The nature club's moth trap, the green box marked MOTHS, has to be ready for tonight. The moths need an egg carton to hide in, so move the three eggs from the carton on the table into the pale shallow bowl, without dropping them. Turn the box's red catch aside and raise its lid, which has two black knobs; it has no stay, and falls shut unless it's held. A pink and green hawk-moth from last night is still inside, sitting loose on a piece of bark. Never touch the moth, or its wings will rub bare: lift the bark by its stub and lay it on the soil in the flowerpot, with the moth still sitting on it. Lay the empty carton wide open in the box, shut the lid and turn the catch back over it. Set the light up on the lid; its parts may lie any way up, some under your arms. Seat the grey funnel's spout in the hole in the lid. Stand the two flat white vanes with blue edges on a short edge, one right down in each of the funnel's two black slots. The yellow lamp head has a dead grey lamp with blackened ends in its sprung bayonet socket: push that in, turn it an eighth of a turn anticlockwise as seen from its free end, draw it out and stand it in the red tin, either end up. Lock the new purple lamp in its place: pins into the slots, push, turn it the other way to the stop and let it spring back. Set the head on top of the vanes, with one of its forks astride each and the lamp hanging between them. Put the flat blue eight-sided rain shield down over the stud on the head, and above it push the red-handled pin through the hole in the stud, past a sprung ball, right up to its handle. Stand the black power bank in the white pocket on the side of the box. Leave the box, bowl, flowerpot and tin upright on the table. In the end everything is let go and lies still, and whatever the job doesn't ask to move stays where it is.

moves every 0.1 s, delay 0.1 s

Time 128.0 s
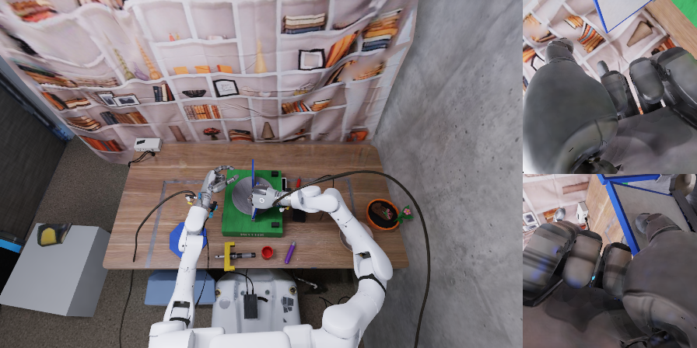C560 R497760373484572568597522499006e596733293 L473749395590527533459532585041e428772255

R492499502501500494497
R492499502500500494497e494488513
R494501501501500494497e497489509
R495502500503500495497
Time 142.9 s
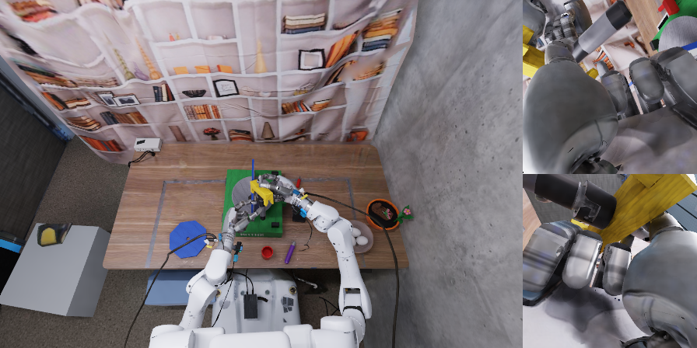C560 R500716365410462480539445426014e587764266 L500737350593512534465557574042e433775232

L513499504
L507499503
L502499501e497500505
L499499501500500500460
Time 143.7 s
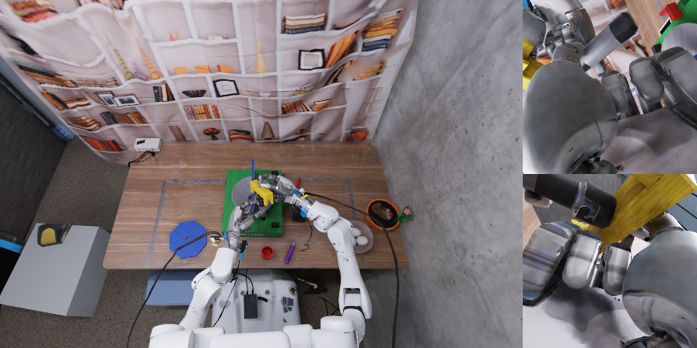C560 R500716365410462480539445426014e587764266 L504737351593512534465557575019e434775236

R499501499 L498497502
R500502499 L498496503
R499503498 L498495504
R499503497 L497493505
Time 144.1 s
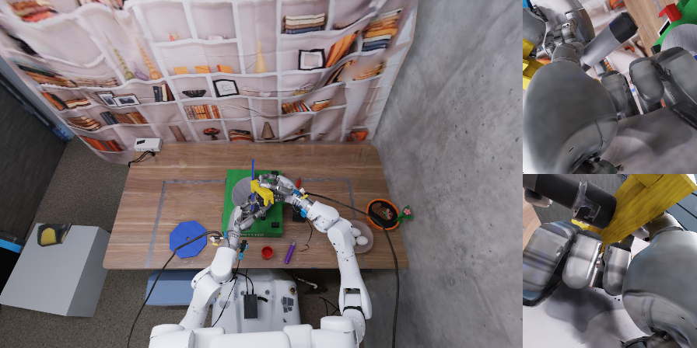C560 R500716366410462481539446425014e587764266 L504737351593513533466558574019e434775237

R498504496 L497492505
R498505496 L496492505
R498504496 L496493504e496500505
R497504496 L496493504e495500503
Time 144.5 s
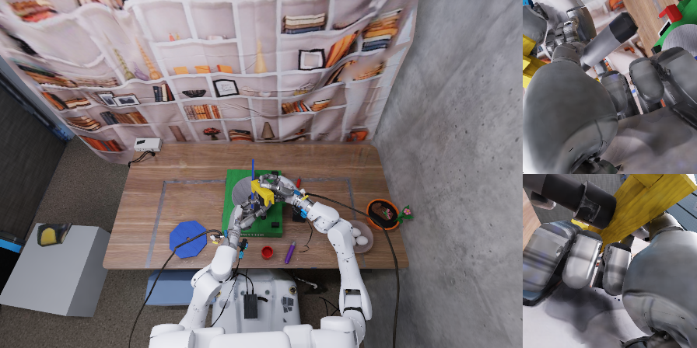C560 R501717365410462481538446425014e587764265 L504737352594514532466558574019e434775238

R496504496499495502490 L495493504503503496490
R496504496499491505490 L495493504503508492490
R495506497498489506490 L493495505502510491490
R494507497498489506490 L492495505502510491490
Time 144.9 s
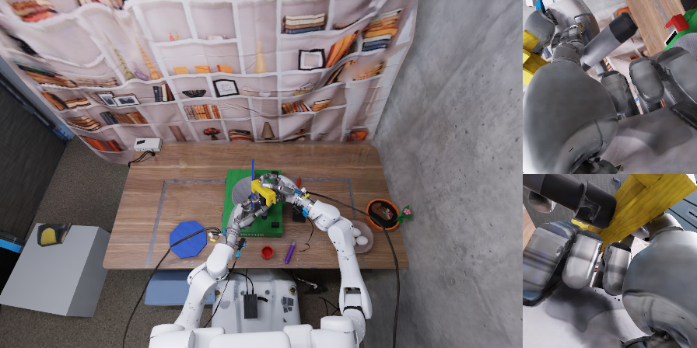C560 R502716365414456474548449428014e587763267 L505736352598505521480559578019e429775237

R493506497498489505490 L492495505503509491490
R493507497498489505490 L492495506503509491490
R494507497498490505490 L492495506502510491490
R494507498497490506490 L492495506502510491490
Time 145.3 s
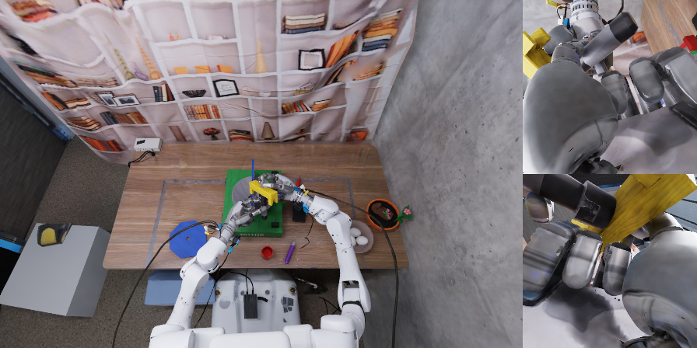C560 R502716365422449463561453436014e585761272 L505736351600492504502560580019e423773236

R494505498498489506490 L492494507503509491490
R494505498498489505490 L493495507503509491490
R495505498498493503490 L493494507502505495490
R495504498499497501490 L493493506
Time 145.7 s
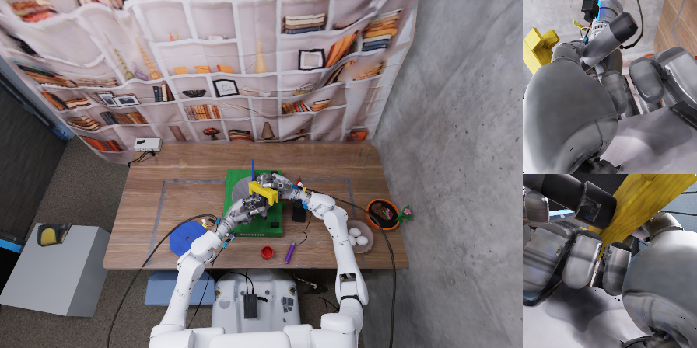C560 R501717365431443456571457444014e584760276 L505737352598481489520558579019e421773237

R496502498 L494495503502498499490
R496501498 L495498501502498499490
R496500500 L495500500
R497499501 L497502498
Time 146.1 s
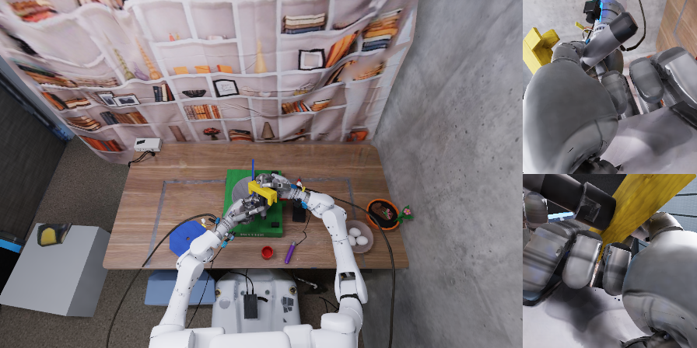C560 R501717365431443455572457445014e583760277 L504737351598481490519557580019e420773237

R498499501 L498504497
L499506496
L499505496
L500507495
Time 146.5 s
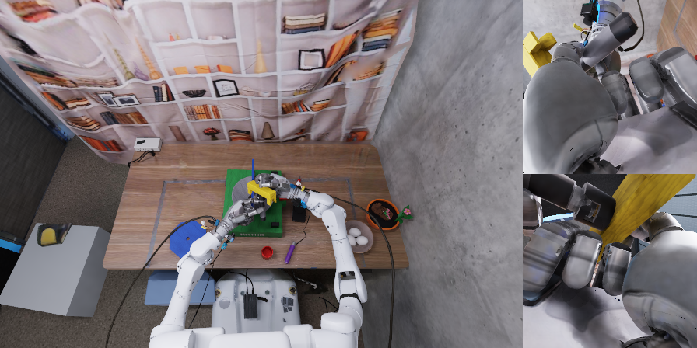C560 R500716365431443455572457445014e583759278 L503738350598481491519556581019e420773234

L500505496
L500501498
hold
hold
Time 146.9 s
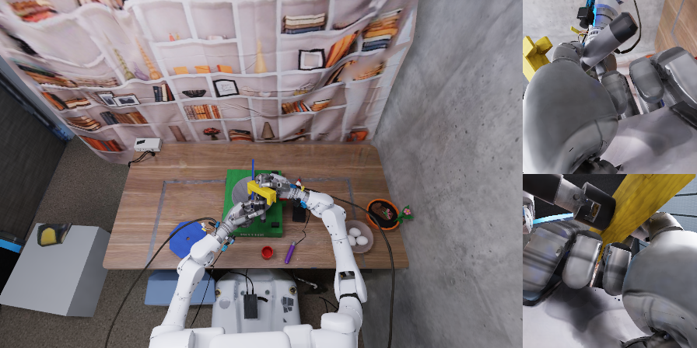C560 R500716365431443455572457445014e583759278 L504740349598481491519556580019e420772231

hold
L500505495
L500512491
L502521481503500502490
L503526474506500505490
L509531464513500509490
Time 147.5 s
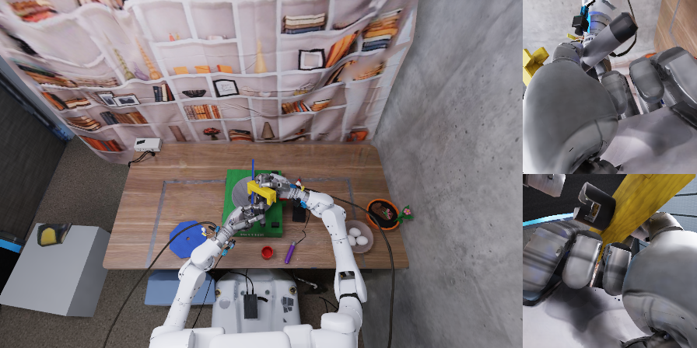C560 R500716365431443455572457445014e583759278 L504746343598485491516552584019e418771225

L513533459519499513490
L522539464521499513490
L528543473521499512490
L526551482518499509490
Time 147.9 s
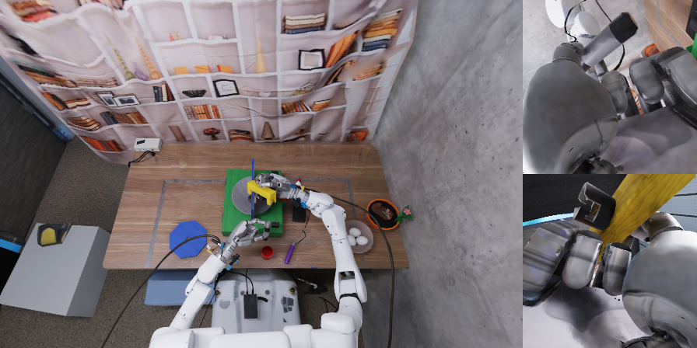C560 R500716365431443455572457445014e583759278 L512761331599509493505525597019e416769217

L520555488515499506490
L509559491512498503490
L501559491510499502490
L496555493506499502490
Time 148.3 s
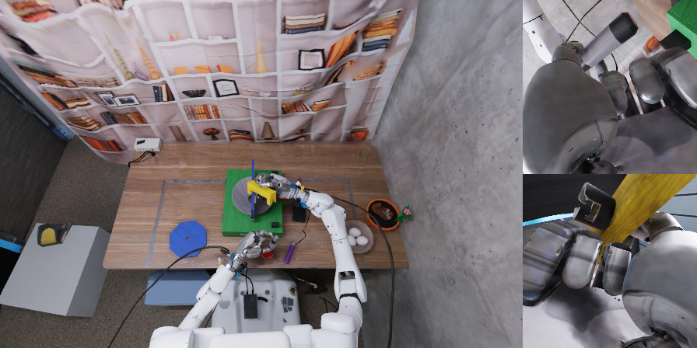C560 R500716365431443455572457445014e583759278 L516782326599516498501505600019e420771221

L493549495504499501490
L493539497
L494534500
L496524502
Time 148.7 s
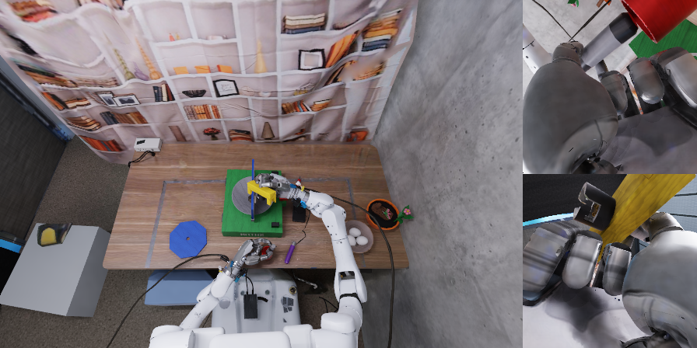C560 R500716365431443455572457445014e583759278 L513799324598517499500501600019e423773228

L497518502
L498512501
L499510501
L500505500
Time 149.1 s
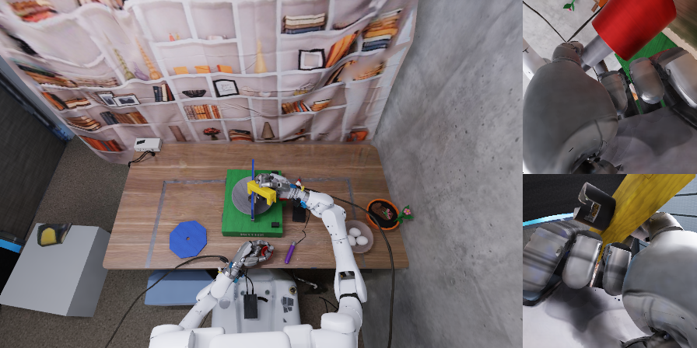C560 R500716365431443455572457445014e583759278 L512805324598518499500502600019e425774232

hold
L500499501500500500526
L500499501500500500526
L500499501500500500518
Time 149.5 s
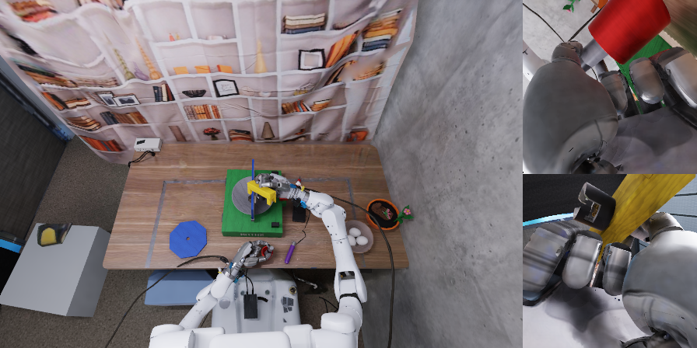C560 R500716365431443455572457445014e583759278 L513805324598518499501501600037e425774233

hold
hold
hold
hold
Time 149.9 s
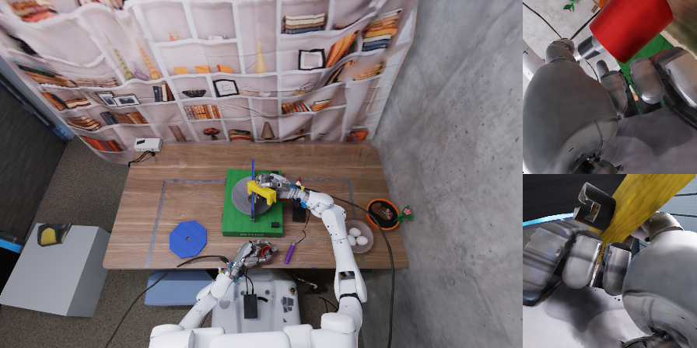C560 R500716365431443455572457445014e583758280 L513805324598518499501501600039e425774233

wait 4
R483500505501494493490
R466501509502487485490
R460497508504484482490
R460496506504484482490
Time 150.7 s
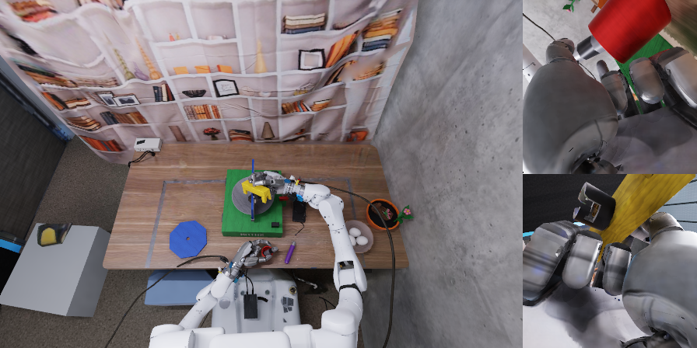C560 R490717367430456444571447454014e581749291 L513805324598518499500502600039e425774233

R461499503503484482490
R460501500503484482490
R476501500502490490490 L491495500
R492499500501497497490 L483490500
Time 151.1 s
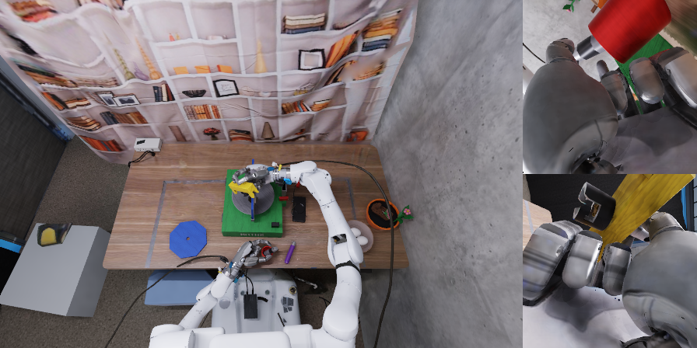C560 R476717367436473428567435464014e575734306 L512804324598517499501502600039e424773231

R500503502 L478489500496497498500
R501502500 L478489499491493497500
R501502500 L484491494484489495500
R500502500 L489490491480487493500
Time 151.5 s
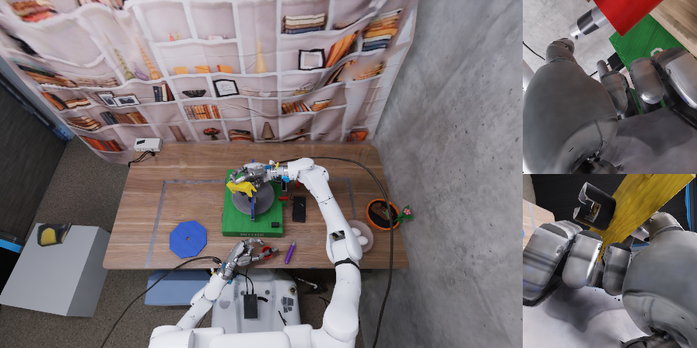C560 R476717367435474429566434464014e574732308 L502800325599513507491515598039e419770220

R500502500 L500480480480487494500
L507470474482488496500
L518461468490494499500
Re504496500 L525460467498500503500
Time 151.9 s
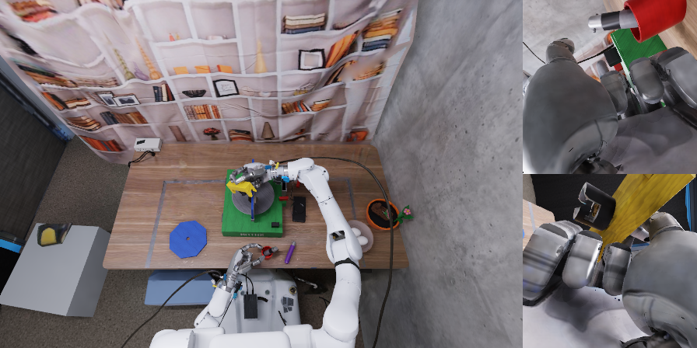C560 R476717368435474429566434464014e574731308 L506791317598512519478538590039e419763200

Re505496500 L531463470507507506500
R501502500 L534467472512511508500
L531475479515514509500
L529480483517516510500
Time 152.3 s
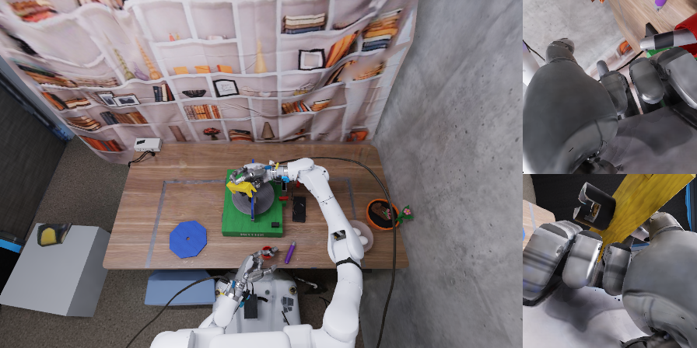C560 R476717368435474429566434464014e575731308 L519778306597521507488523597039e416760197

L525487490519517511500
L523489493520518510500
L519495498520517510500
L517498500519517510500
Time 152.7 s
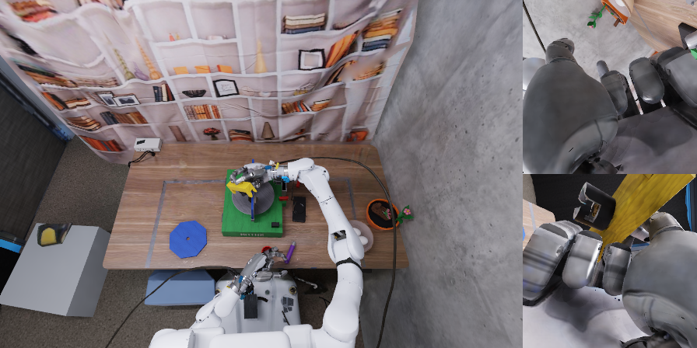C560 R476717367435474429566434464014e575731308 L528775302592537491511496599039e411764210

L515501501519518510500
L514503503520518510500
L512506506520517510500e502508552
L511507507519517510500e504505554
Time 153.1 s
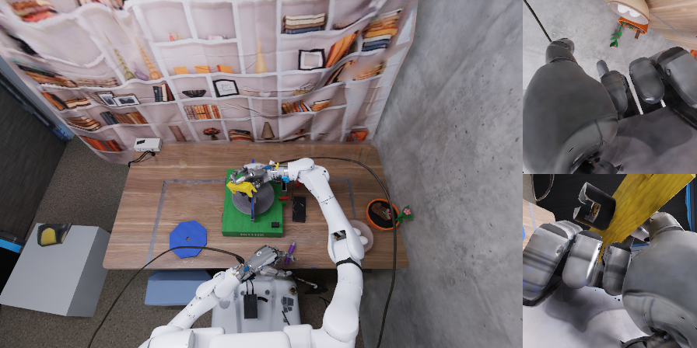C560 R476717367435474429566434464014e575731308 L534777302581555481538475589039e408767231

L510509509519518510500
L510510510519518511500
L509512512519518511500
L508512511519518510500
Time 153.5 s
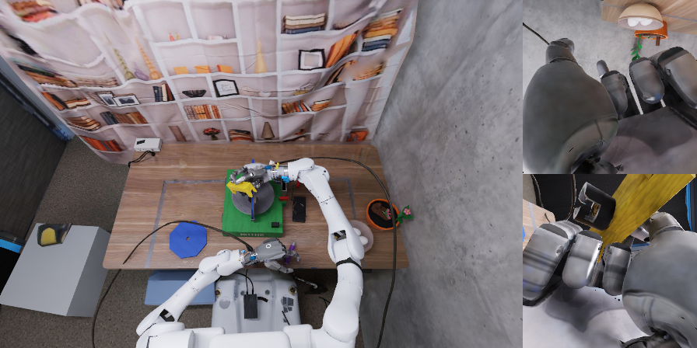C560 R476717367435474429566434464014e575731308 L537781305566572478563463568039e411767253

L506515513519518510500
L506516513518518511500
L505518515518518511500
L504519516518519511500
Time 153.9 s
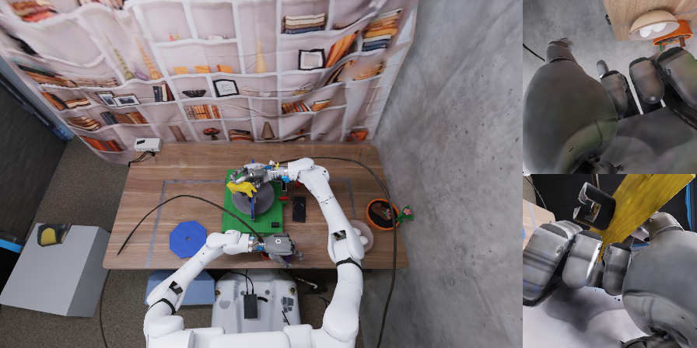C560 R476717367435474429566434464014e575731308 L540788309548586483583461539039e418761275

L503520517518519511500
L502519517518518511500
Re503495501 L501520517517518511500
Re503495501 L500522518517518511500
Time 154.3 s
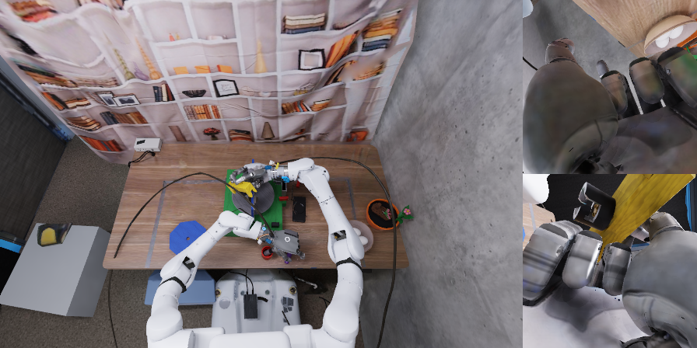C560 R476717367435473429567434464014e575730308 L540797315530595496595470506039e429750294

R500502501 L499523519517518511500e533456538
L498524519517518512500e533452534
L495527521518519513500
L496526520518519513500
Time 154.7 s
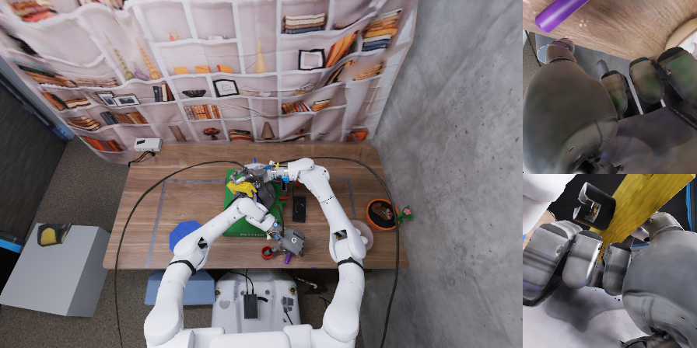C560 R476717367435474429566434464014e576729308 L540807323516598514596488475039e443735307

L496522517515516511500
L497519514512513509500
L496512509507506506500e516482503
L497504503502502502500e504490503
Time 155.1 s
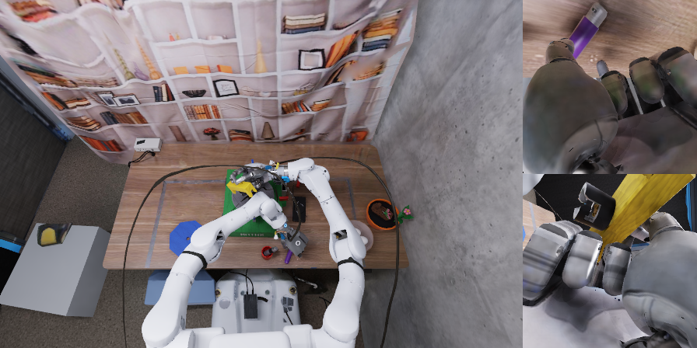C560 R476717368435474429566434464014e576729308 L540813327509596527591503458039e455725310

L494503504
L497502502
hold
hold
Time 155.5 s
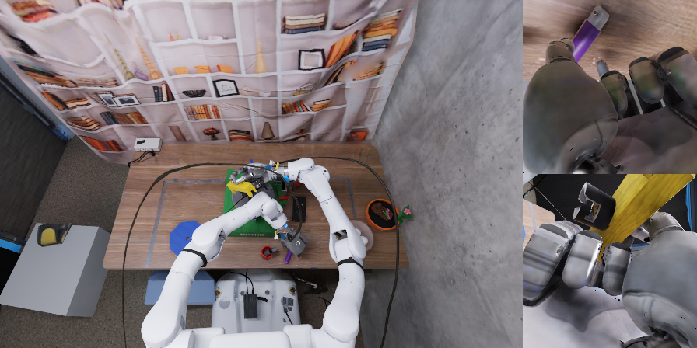C560 R476717368435474429566434464014e576729308 L539814328508596528590505457039e456723311

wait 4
L500509501
L501517501
L500518500
L499515499
L499512499
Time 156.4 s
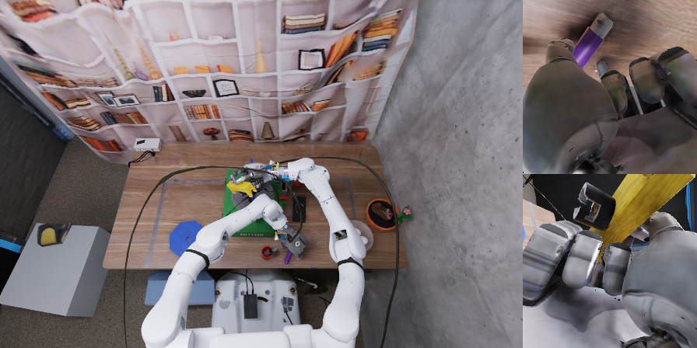C560 R476717368435474429566434464014e576729308 L540820329508596528590505457039e459724309

L499512499
L500507499
L499503499
L500501499500500501460
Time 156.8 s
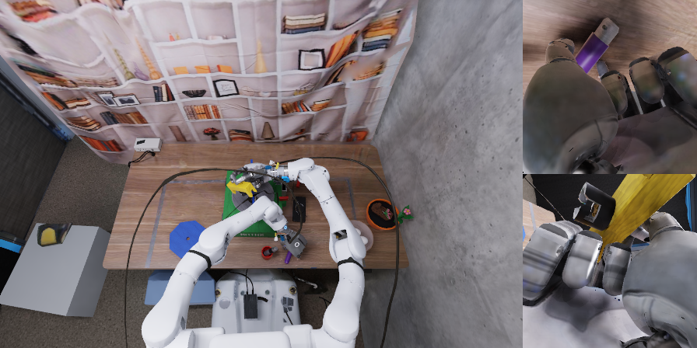C560 R476717368435474429566434464014e576729308 L539822329508596528590505457039e461725309

L500501499500500501460
L499501499500500500484
L498501499500500500484
L499501499500500500484
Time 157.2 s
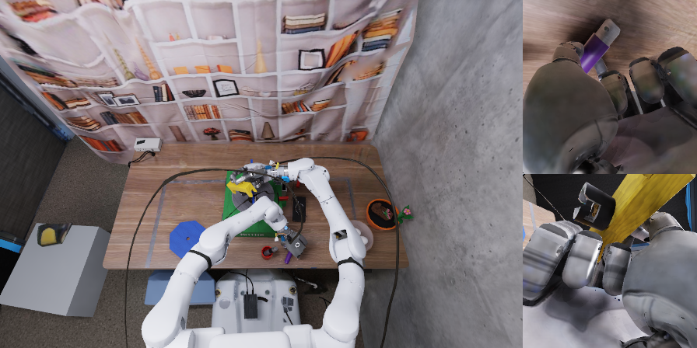C560 R476717368435474429566434464014e576729308 L540822329508596528590505457019e461725309

L500496499
L499491499
L500477499e491486509
L502465500e488480512
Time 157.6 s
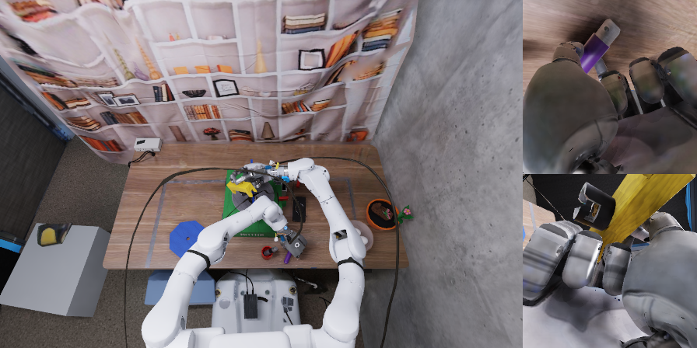C560 R476717368435474429566434464014e576729308 L540819328508596527590505458019e459724310

L499477504
L498492502
hold
hold
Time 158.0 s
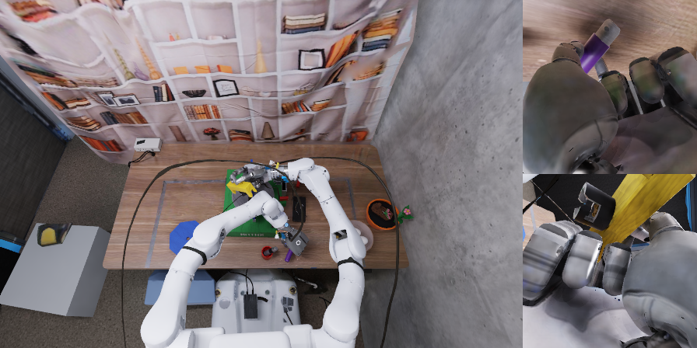C560 R476717368435474429566434464014e576729308 L539813329508596528590506457019e455721312

hold
L508494487499495499490
L515488476499490497490
L512472470500487491490
L506459471501485487490
